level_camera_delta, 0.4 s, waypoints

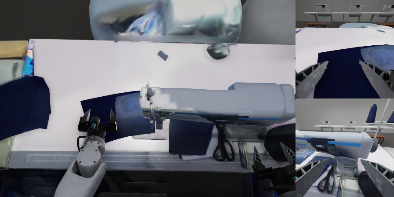R 383 911 121, -12 36 93, 99 0 13, 82. L -187 1103 285, 0 51 86, 100 0 0, 82. Camera 1112, 0 95 30, 100 0 0

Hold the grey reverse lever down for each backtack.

R500500500500500500501 L501507543498497500501
